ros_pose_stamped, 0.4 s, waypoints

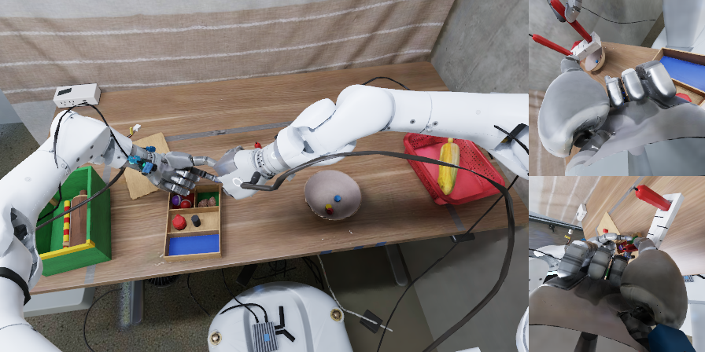R 467 64 243, 75 -2 -67, 12 -98 16, 11, tips -44 -152 230, -44 -170 231, -20 -142 134, 1 -143 131, 21 -149 124. L 519 127 183, -51 -86 1, 1 -1 -100, 63, tips -72 130 220, -73 206 220, -32 149 122, -11 150 120, 9 156 113. Camera 68 86 850, 53 -10 -84, -18 -98 0
right_pose: {position: {x: 0.4672, y: 0.0637, z: 0.2426}, orientation: {x: 0.909, y: 0.087, z: 0.405, w: 0.050}}
right_gripper: {position: 0.0107}
right_thumb: {thumb_x: -0.0441, thumb_y: -0.1518, thumb_z: 0.2297}
right_index: {index_x: -0.0438, index_y: -0.1700, index_z: 0.2305}
right_middle: {middle_x: -0.0200, middle_y: -0.1425, middle_z: 0.1344}
right_ring: {ring_x: 0.0012, ring_y: -0.1428, ring_z: 0.1311}
right_little: {little_x: 0.0207, little_y: -0.1489, little_z: 0.1237}
left_pose: {position: {x: 0.5186, y: 0.1274, z: 0.1827}, orientation: {x: -0.191, y: -0.679, z: 0.685, w: 0.184}}
left_gripper: {position: 0.0629}
left_thumb: {thumb_x: -0.0721, thumb_y: 0.1301, thumb_z: 0.2205}
left_index: {index_x: -0.0733, index_y: 0.2064, index_z: 0.2203}
left_middle: {middle_x: -0.0317, middle_y: 0.1490, middle_z: 0.1224}
left_ring: {ring_x: -0.0106, ring_y: 0.1504, ring_z: 0.1197}
left_little: {little_x: 0.0092, little_y: 0.1564, little_z: 0.1127}

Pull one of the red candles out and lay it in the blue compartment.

right_pose: {position: {x: 0.4672, y: 0.0637, z: 0.2426}, orientation: {x: 0.908, y: 0.087, z: 0.406, w: 0.051}}
right_gripper: {position: 0.0000}
right_thumb: {thumb_x: -0.0443, thumb_y: -0.1514, thumb_z: 0.2298}
right_index: {index_x: -0.0436, index_y: -0.1694, index_z: 0.2303}
right_ring: {ring_x: 0.0011, ring_y: -0.1429, ring_z: 0.1310}
left_pose: {position: {x: 0.5266, y: 0.0639, z: 0.1785}, orientation: {x: -0.200, y: -0.616, z: 0.742, w: 0.170}}
left_gripper: {position: 0.0614}
left_thumb: {thumb_x: -0.0722, thumb_y: 0.1300, thumb_z: 0.2205}
left_index: {index_x: -0.0734, index_y: 0.2065, index_z: 0.2203}
left_little: {little_x: 0.0091, little_y: 0.1565, little_z: 0.1125}
